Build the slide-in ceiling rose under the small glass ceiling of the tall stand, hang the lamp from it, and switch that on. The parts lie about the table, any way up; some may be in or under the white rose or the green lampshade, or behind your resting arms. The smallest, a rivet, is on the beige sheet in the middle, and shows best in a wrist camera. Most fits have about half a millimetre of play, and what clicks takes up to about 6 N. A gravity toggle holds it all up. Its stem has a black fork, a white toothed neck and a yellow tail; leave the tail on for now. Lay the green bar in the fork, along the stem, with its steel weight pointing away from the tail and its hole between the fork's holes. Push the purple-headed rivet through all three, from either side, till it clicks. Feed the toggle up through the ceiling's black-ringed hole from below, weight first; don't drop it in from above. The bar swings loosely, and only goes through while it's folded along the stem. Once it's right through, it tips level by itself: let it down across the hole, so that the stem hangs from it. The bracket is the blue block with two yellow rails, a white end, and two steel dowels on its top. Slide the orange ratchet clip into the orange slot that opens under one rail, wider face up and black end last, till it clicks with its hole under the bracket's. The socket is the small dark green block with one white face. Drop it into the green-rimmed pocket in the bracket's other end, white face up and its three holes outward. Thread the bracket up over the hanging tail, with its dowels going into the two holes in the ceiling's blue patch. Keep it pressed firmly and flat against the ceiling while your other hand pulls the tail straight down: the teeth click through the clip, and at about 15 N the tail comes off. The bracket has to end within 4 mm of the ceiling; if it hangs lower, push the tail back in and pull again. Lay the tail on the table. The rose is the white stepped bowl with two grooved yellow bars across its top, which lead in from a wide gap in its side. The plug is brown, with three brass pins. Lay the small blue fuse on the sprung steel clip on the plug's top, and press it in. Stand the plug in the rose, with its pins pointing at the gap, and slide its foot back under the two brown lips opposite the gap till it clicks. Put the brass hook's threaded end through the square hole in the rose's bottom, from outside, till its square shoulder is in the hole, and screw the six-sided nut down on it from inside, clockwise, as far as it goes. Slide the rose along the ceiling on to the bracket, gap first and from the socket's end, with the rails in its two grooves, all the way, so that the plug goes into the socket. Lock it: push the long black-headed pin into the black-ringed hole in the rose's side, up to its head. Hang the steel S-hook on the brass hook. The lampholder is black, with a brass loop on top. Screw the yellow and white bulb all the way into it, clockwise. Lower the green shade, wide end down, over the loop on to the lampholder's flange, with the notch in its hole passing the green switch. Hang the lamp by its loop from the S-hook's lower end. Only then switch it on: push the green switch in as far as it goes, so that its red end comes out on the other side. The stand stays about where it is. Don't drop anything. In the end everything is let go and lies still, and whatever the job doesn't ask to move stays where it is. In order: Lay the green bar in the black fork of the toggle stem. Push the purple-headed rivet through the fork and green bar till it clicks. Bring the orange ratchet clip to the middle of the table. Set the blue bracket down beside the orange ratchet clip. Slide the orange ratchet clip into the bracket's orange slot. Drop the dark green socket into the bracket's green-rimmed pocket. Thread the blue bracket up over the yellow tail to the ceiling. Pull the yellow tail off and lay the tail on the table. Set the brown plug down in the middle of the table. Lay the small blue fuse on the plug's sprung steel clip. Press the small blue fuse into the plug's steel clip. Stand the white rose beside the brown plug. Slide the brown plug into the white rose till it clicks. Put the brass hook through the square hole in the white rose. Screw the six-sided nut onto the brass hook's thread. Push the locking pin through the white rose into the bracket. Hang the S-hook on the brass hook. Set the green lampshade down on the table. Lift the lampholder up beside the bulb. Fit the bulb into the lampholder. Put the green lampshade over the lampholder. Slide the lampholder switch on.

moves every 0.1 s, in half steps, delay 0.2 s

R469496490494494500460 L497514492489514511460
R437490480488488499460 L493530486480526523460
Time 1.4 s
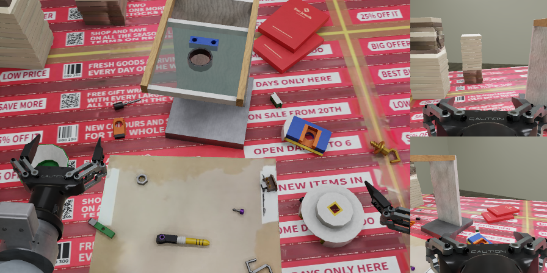C559 R577664329462527589592503538101e611668177 L443661346504527596600503495101e387662203

R403490474486476497460e564456528 L481538481474538534460e412338498
R390500473486470497460e585442544 L485548477469550540460e417314509
R391524477482470493465 L477540480473550544465
R399532481484470493476 L479544481473548540477
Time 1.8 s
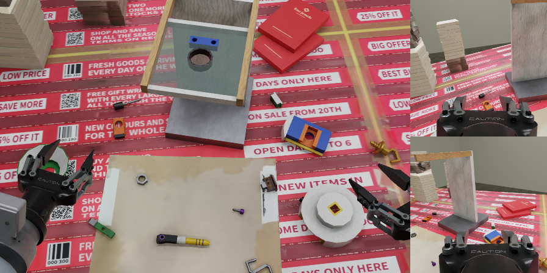C559 R563663326453534581588506548055e618665182 L445667343521543588594517470055e378647203

R406536490487470491491e580438591 L485540483478546537490
R416546493487470487500e587414608 L485536487480544535500e495488540
R426554495487470483500 L491534485480544529500e499498548
R432554498487472483500 L491532487480542527500
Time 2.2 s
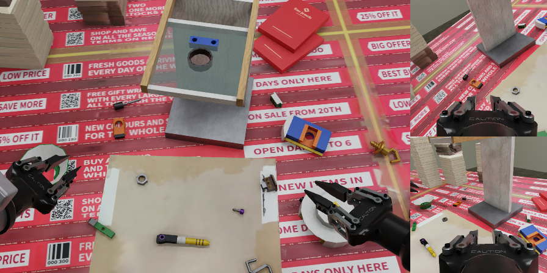C559 R541671322439547563574507567026e634652201 L443675338535567565564534431026e373631209

R444548500491476481500e546402631 L495532490483536521500
R454542501493478482500e525430616 L499524492485532517500
R466538500493482482500 L496522494487528513500
R468526504495484486500 L498516496489522509500
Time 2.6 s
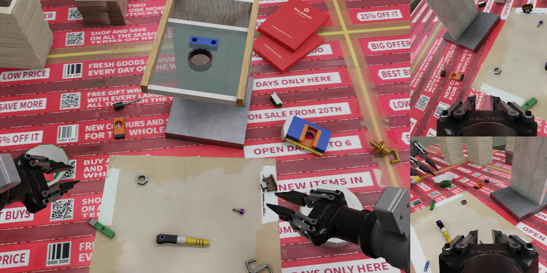C559 R529680321435558549563505578026e643639222 L443681335538579548538533414026e373632218

R470516504497488490500e496482568 L498516496490518507500
R480518505499490488500e502456568 L500514496492518505500
R480518503497488488500 L498514496494518506500e502492524
R480516503497488488500 L498514496492516505500e502490524
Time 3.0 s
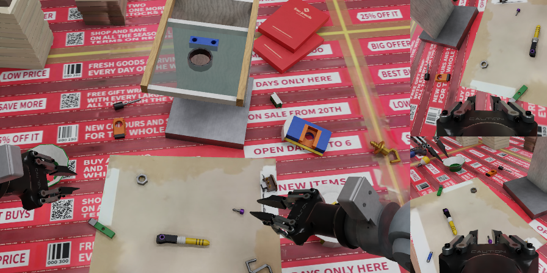C559 R522686320437567539554501584026e642635238 L443684333540585534519528406026e375634226

R480516503497490488500 L498514494492516503500
R480516501497490486500 L500516496492516503500
R480516501499488486500 L496516496492518503500
R480516503499488484500 L500514496492520503500
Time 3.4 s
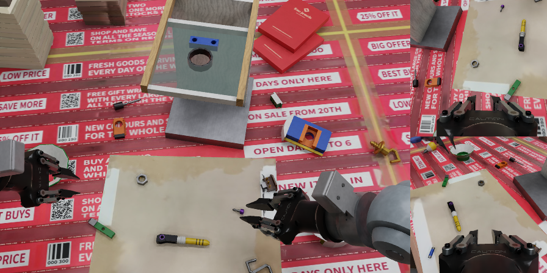C559 R518690320439573532547500588026e641627250 L443686332541588525508524403026e376633231

R464526496494480474500e444392619 L497526490486532503500e513490549
R450534491490472463500 L501534484480546503500e522486570
R454532493493470457500e368334650 L497540484478544501500
R464524498495474460500e352346617 L497538486478540499500
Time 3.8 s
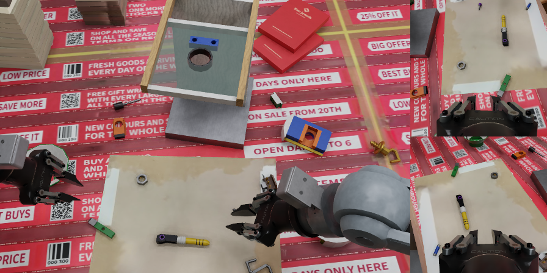C559 R509696316449584518533500594026e629609271 L444691329542591505481514403026e379631241

R468514494494478466500 L497536488480536497500
R467510490494480468500 L491534489484534497500
R474504492496486476500e376412534 L489532489486526497500
R482500497497490482500e405432514 L490524493490516497500e521454541
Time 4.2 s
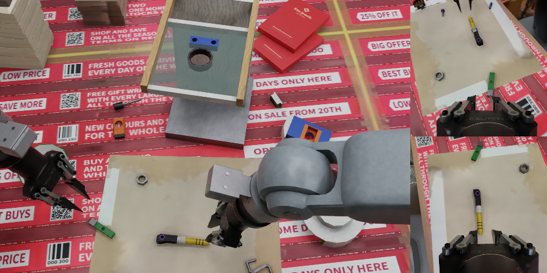C559 R502700313467594507518499598026e605586290 L445696326543589483456504410026e383625253

R496500504499496492500 L492514497494508500500
R500500506 L494508500
R504500506
R500498504
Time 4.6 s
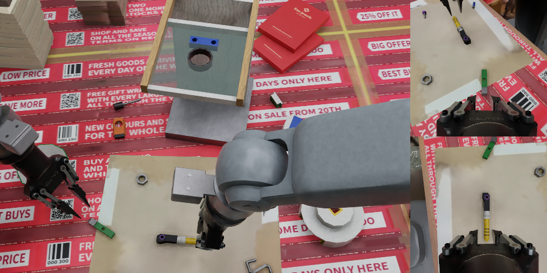C559 R499700311476597502511500599026e589575295 L444700325542587473447500415026e386618260

hold
hold
hold
hold
hold
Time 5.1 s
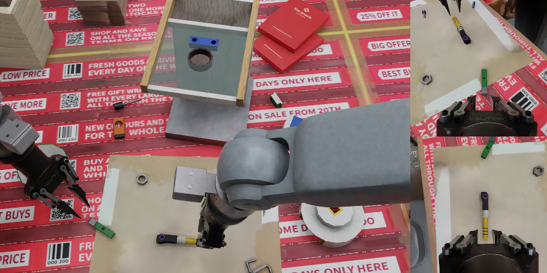C559 R499700312476597503511500599026e588575295 L444700325542587473447500415026e387618260

R498516502 L507514492
R494532504 L515530487498500502500
R494540500e463496512 L515536483
R494536500e455484507 L515532487e505482508
R500522502 L510520493e505472510
R502514502 L505514492
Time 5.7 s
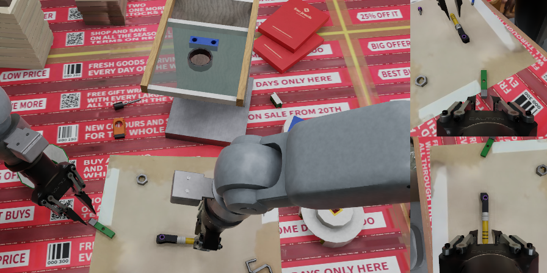C559 R497705312475597502511500599026e585576296 L446705323541587473447499415026e387618261

R500508500e478482497 L504508496
R500506498e478482497 L502506496
L502506496
L502506496
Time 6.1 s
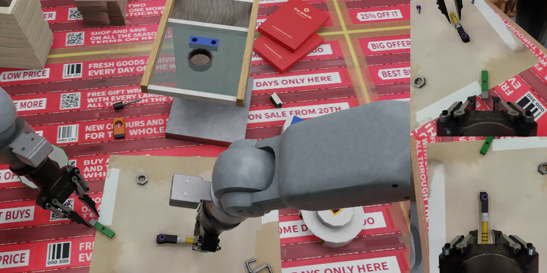C559 R497708312476597503511500599026e580574297 L447707322541587473447499415026e387615262

L500506496
L500506496
L502506496
L502506496
L500506496
L500506496
L500506496
L502506496
L502506496
R502500498500502500475 L500506496500502500474
R502502498500502500475 L500506496500502500475
R500500496498500500484e482482495 L500504496500500500484
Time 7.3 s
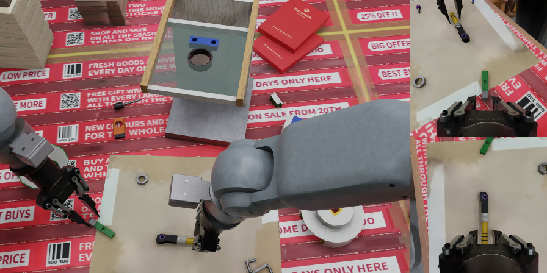C559 R497708313476597503512499599017e579572296 L447707322541587473446499416017e387615262

R498500496500500502491e482482495 L500504498500500500489e502488504
R498500496500498500491 L500504498498500500489e502488504
R498500496500498500491 L500504496498500500489
L500504498
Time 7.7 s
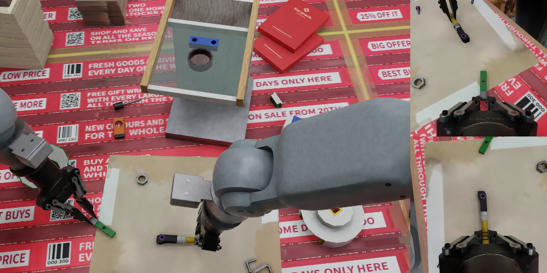C559 R497708313476597503512500599010e577571296 L447707322542587473446499416012e388614262

L498504498
L498504498
R498500496 L498504498
L498504498
L498504498
L500504498
L500504498
L498504498
L498488498
L498470498
L524468504502508502490
L549476511506518502490e526464532
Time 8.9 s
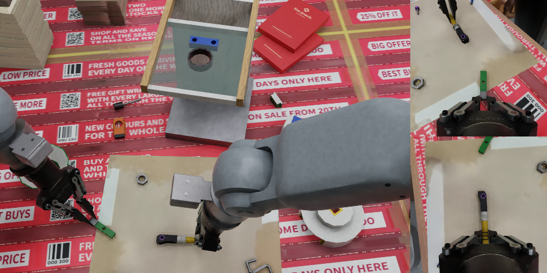C559 R497708313476597503512500599010e577570296 L447706322541586472446498416012e388613263

L575494513508528503490e547466555
L579504515508530503490
L579512511504530502490
L575510515504528502490
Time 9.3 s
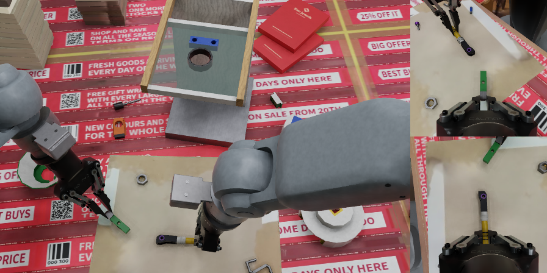C559 R497708312476597503512500599010e577570296 L460704324535588469433500426012e395608271

L555506516504520502490e553480544
L539502513504514500490e544472533
L513500509502506502490
L504498504
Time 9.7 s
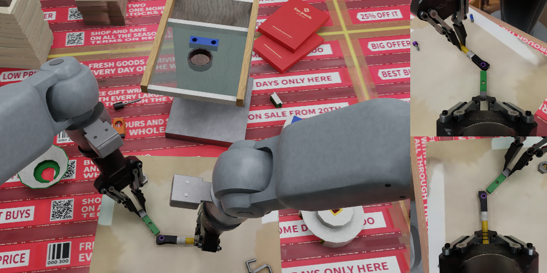C559 R497708312476597503512500599010e577570296 L471706325529589466423501436012e404607279

L498496504
L500496502
hold
hold
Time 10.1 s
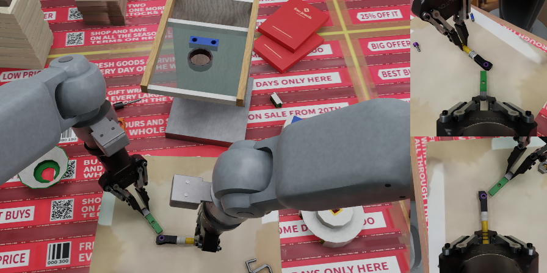C559 R497708312476597503512500599010e577570296 L472706326528590466422501438012e406605280

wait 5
L496498498506498502490
L494498494510496507490
L495498488508498507490
L499500486506500504490e498468494
L501502490e504470498
L503502490
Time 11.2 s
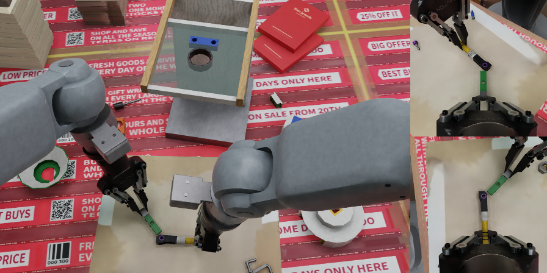C559 R497708312476597503512500599010e577570296 L472705325526592471423502436012e404602278

L505506492
L502504498
L500504498
L500506498e512486507
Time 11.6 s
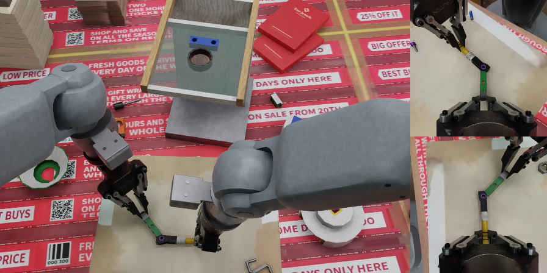C559 R497708312476597503512500599010e577570296 L472705324525593472423502436012e405599278

L500506498496500498490e513490509
L500506498492500497490
L500508498490500495490
L504508496491500491490
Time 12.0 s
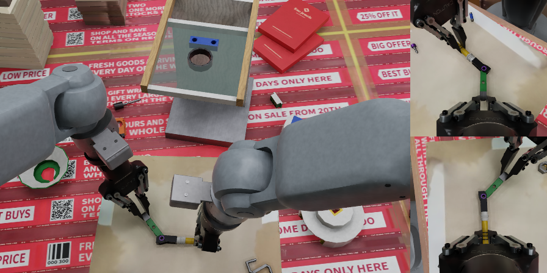C559 R497708312476597503512500599010e577570296 L472706323527592470423501436012e406598279

L502504500494500494490
hold
hold
hold
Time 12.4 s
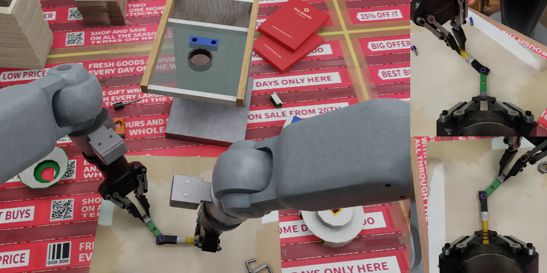C559 R497708312476597503512500599010e577570296 L472706323530589466423501436012e407600280

hold
L502500494500490502490
L503500488502480502490
L501500482502478500490
L499500480500478502490
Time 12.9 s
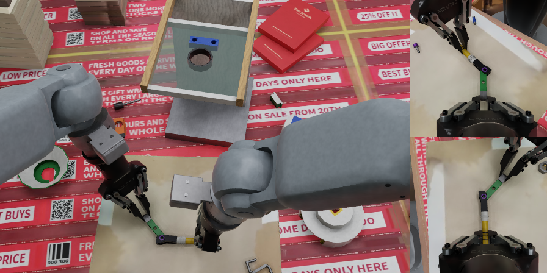C559 R497708312476597503512500599010e577570296 L473706323531589468427501432012e406600279

L501500480500478502490
L505500478500480500490
L510502477500484498490
L516502477498488498490
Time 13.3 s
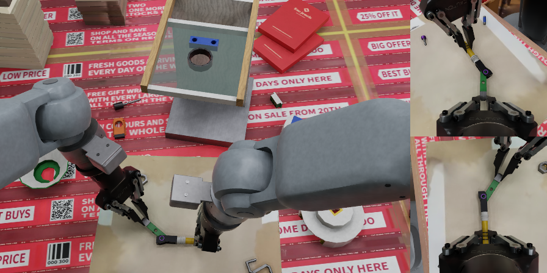C559 R497708312476597503512500599010e577570296 L472706321535590476441502419012e400598274

L520502475496488498490
L513502481498488500490
L505500490500492500490
L502500494
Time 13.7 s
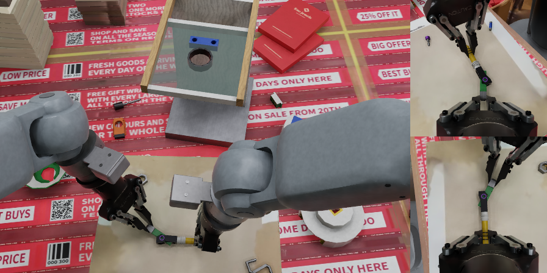C559 R497708312476597503512500599010e577570296 L475706318538590479449501414012e397597271

hold
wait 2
L498500496
L500500496
hold
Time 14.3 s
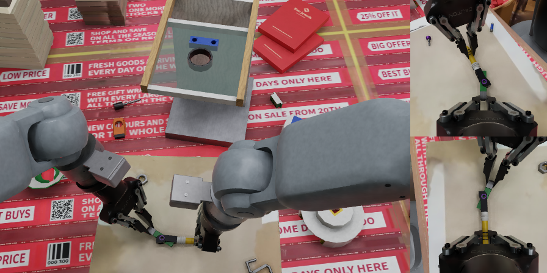C559 R497708312476597503512500599010e577570296 L475706317539590479450501414012e396597270

hold
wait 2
L500500500500500500514
L498500500500500500509
L498500500500500500507
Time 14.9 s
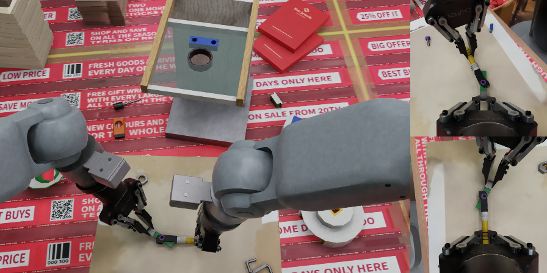C559 R497708312476597503512500599010e577570296 L475706316539590479450501413012e396597270

hold
L494486504
L488474505
L485466509
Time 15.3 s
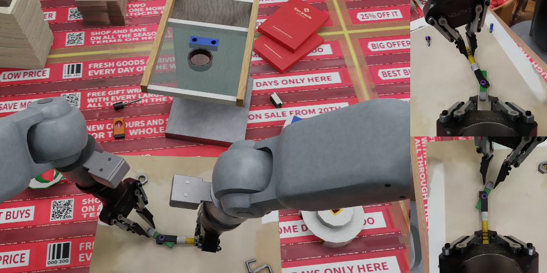C559 R497708312476597503512500599010e577570296 L475706316539590479450501414020e396597269

L485466511
L491478509
L498492506
hold
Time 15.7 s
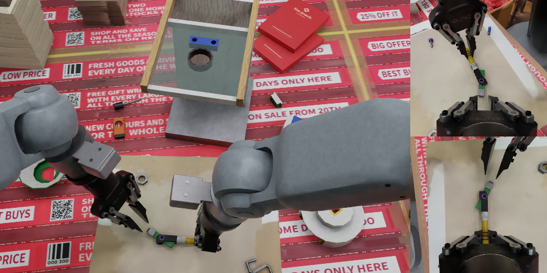C559 R497708312476597503512500599010e577570296 L473700318538590479450501414020e395595268

hold
L502488506514516493500
L503476510527532486500
L507466512541546481500
L509464515549554479500
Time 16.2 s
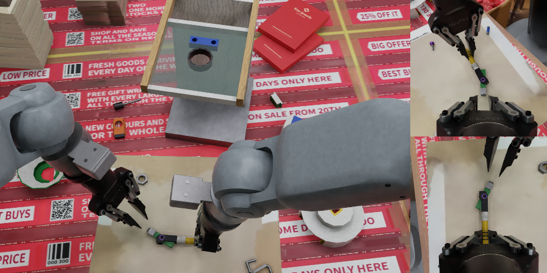C559 R497708312476597503512500599010e577570296 L472697319541590483441512420020e392594265

L509468511553556481500
L509474511553554483500
L514480507551550485500e463540452
L512486507549546489500e467548454
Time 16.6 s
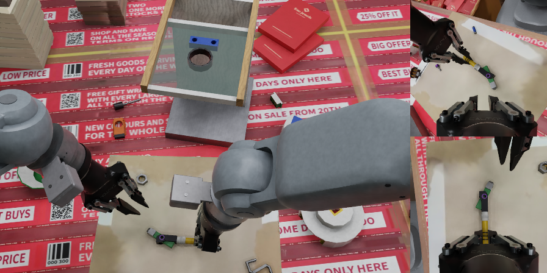C559 R497708312476597503512500599010e577570296 L473691323549587500420545461020e385597256

L514492505547542491500
L514492505543538493500
L514500501540536497500
L516502505542534499500
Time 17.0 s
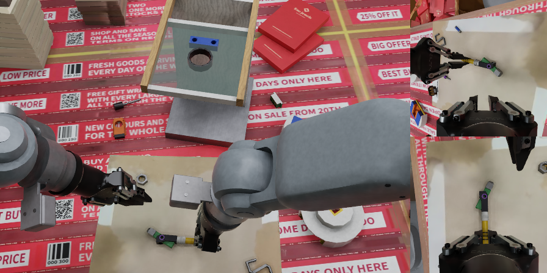C559 R497708312476597503512500599010e577570296 L475690325555582512417556500020e380604248

L520508503544538499500e491508483
L522510505546540499500e495498490
L526520502546544503500
L532526500546548505500
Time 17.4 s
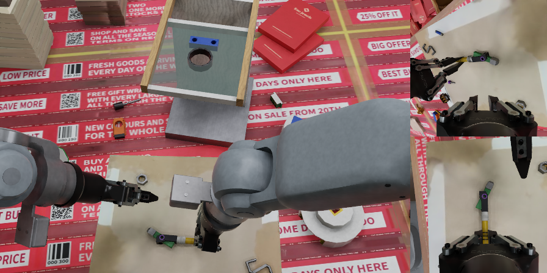C559 R497708312476597503512500599010e577570296 L478691327561575523424548545020e378609245

L546532499544558505500
L552536501540566505500
L556536506534570500500
L560534508528572496500
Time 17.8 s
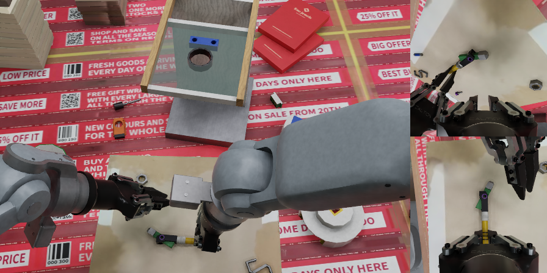C559 R497708312476597503512500599010e577570296 L487696328569570520452524584020e381610251

L563532510523572491500
L567528510519572489500
L563522514515564487500
L561512516511556485500
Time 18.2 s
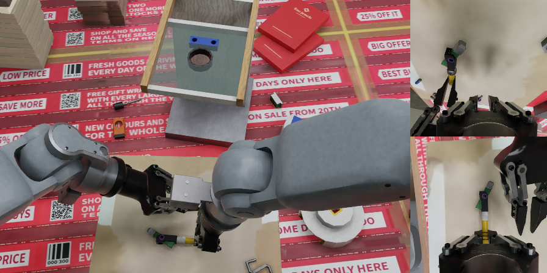C559 R497708312476597503512500599010e577570296 L501702327577563491505508600020e395614269

L545508517507540486500
L533506516505526490500
L513504513502510494500
L505502508
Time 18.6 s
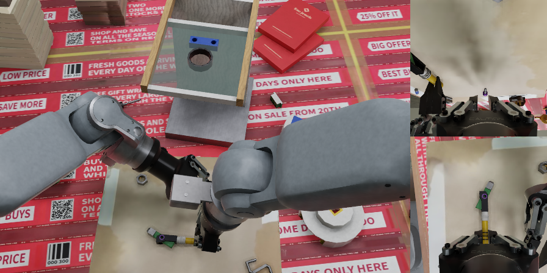C559 R497708312476597503512500599010e577570296 L512703328577556469537501593020e410620283

hold
hold
hold
L515504491500498500500
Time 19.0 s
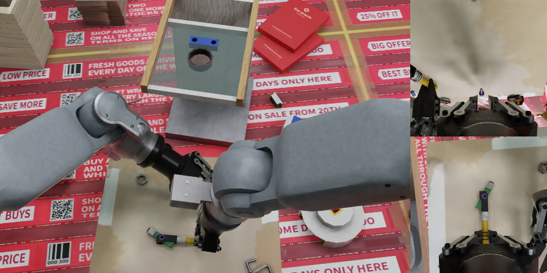C559 R497708312476597503512500599010e577570296 L513704329577555469537500593020e412622284

L529510484498494500500
L536516472498494500500
L534518472498494500500
L527518478
L525518482
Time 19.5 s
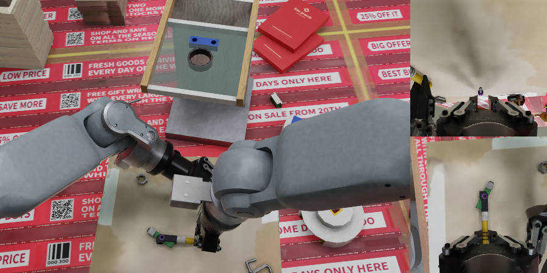C559 R497708312476597503512500599010e577570296 L519706327579554473532500595020e412623284

L517516489
L511510491
L504506496
L502506496
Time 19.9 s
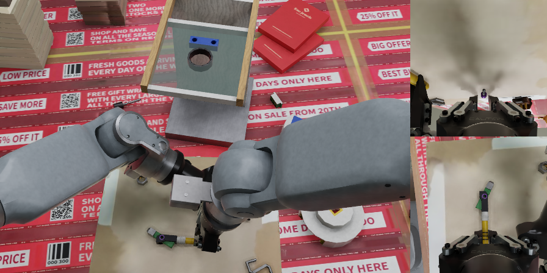C559 R497708312476597503512500599010e577570296 L523708325580554473532501595020e413624284

L500506496
L500506496
L500506496
L500506496
L498504496
L498504496
L498504496
L498504496
L498504496
L498504498
L498504498
L498504498498500500480
L498504498498500500480
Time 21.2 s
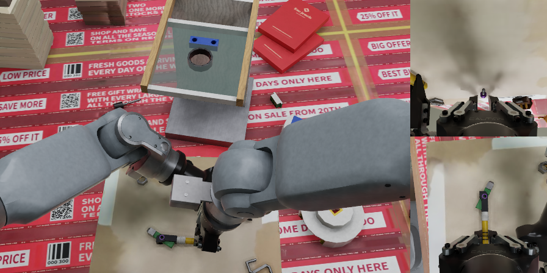C559 R497708312476597503512500599010e577570296 L523708325580554473532500595020e413624284

L496504498500500500488
L496504498500500502492
L496504498500500502492
L496504498500500500492
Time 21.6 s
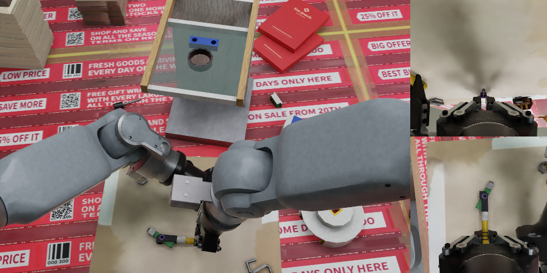C559 R497708312476597503512500599010e577570296 L523708325580554473532501595009e413624284

L496504498
L496504498
L496504498
L496504498
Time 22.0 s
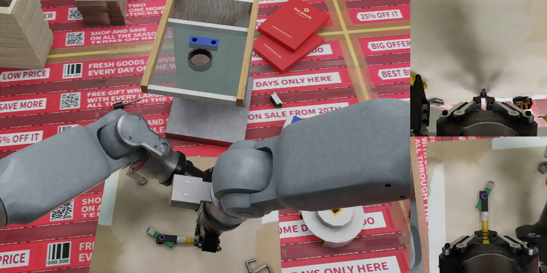C559 R497708312476597503512500599010e577570296 L523708325580554473532500595009e413624284

L496504498
L496504498
L496504498
L496504498
L498504498
L482492505
L465482510
L447466521
L444452528
L436456536497478514492
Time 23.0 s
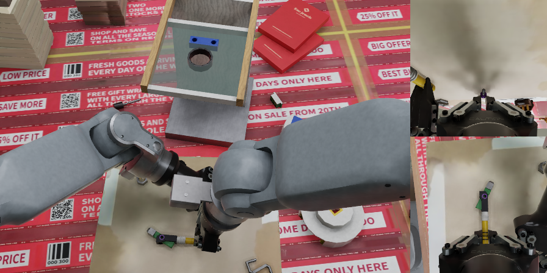C559 R497708312476597503512500599010e577570296 L518707324579554472533502595009e410622283

L433468538494456530492
L435470520492444530492
L444476502492438524492
L446480493491432517492
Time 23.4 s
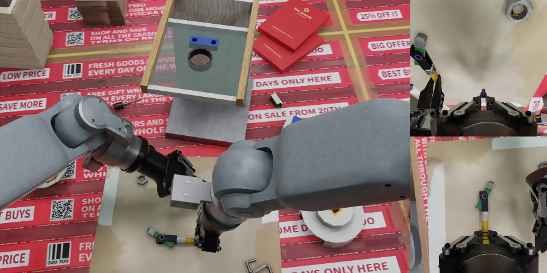C559 R497708312476597503512500599010e577570296 L502701333574567491503509600009e399613274

L455476487491432511492
L463478486494436506492
L471478486496440502492
L475484484496444498492
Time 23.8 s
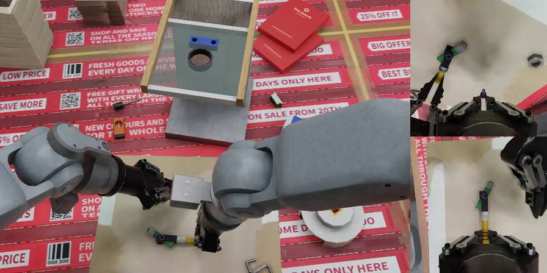C559 R497708312476597503512500599010e577570296 L491700333563575519458512590009e386609260

L477484484496444496492
L475486486499442492492
L477486486501440490492
L471490484503434488492
